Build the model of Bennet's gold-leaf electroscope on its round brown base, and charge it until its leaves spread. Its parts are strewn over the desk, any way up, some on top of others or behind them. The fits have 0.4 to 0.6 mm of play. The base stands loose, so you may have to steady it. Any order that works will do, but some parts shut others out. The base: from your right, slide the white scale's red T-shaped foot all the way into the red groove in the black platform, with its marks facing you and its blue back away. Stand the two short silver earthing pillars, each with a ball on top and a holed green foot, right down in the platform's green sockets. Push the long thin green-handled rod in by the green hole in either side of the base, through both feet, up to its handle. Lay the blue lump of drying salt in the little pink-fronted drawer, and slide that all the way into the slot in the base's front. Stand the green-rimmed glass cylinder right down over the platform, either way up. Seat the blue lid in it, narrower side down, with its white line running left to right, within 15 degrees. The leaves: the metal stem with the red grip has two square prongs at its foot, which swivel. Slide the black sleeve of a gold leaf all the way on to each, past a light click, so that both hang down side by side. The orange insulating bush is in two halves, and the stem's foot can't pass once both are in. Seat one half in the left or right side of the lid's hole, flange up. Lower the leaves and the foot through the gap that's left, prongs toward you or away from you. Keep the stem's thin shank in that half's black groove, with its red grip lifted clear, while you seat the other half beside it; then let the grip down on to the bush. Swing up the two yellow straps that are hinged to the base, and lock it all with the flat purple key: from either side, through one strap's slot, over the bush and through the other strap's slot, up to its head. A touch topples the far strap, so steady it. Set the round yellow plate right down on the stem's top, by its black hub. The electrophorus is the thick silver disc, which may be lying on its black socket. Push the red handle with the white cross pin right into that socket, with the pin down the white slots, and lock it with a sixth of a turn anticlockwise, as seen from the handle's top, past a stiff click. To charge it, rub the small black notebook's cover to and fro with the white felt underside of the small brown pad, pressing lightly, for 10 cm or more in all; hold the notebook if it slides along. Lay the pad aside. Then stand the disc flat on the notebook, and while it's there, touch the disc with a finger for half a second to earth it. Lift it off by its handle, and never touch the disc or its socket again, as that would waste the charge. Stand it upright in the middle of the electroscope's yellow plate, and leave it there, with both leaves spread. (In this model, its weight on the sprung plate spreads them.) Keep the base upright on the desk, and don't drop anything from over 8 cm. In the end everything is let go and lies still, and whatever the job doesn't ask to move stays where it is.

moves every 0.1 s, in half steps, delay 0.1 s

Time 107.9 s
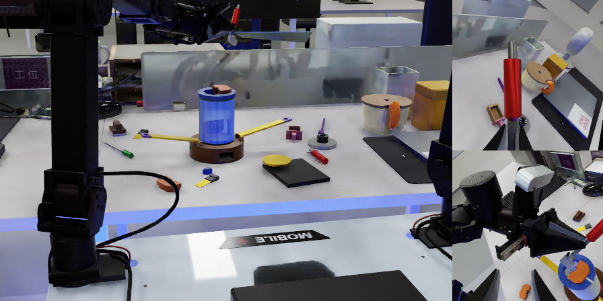C520 R513520530406530517530549582026 L505542544578520559560452436008

L513432396552536494493
L508448418544528497493
L503474456525514497493
L500486482515506499493
L499492496506502499493
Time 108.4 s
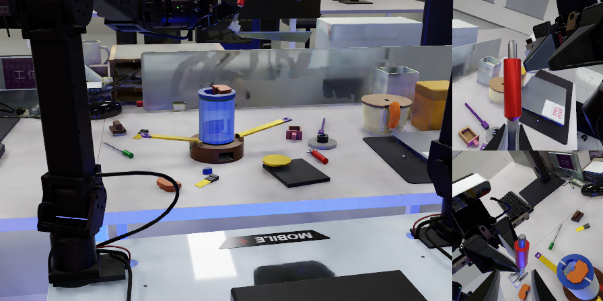C520 R514520531406530517531549581026 L506532526590502544543472414008

L498494498
L498494498
L500494498
L500494498
hold
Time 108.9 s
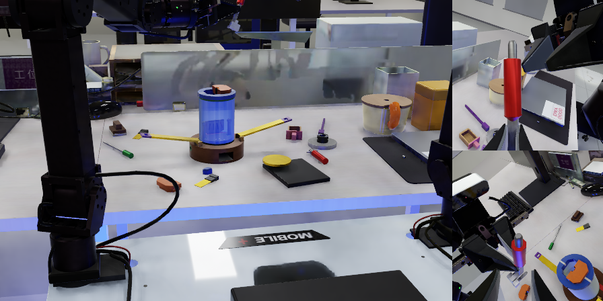C520 R514520531406530517531549581026 L506532526590501544542473414008

hold
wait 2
R491502502498502500500
R481504502496502497500
R474508505
R472514507495502497500
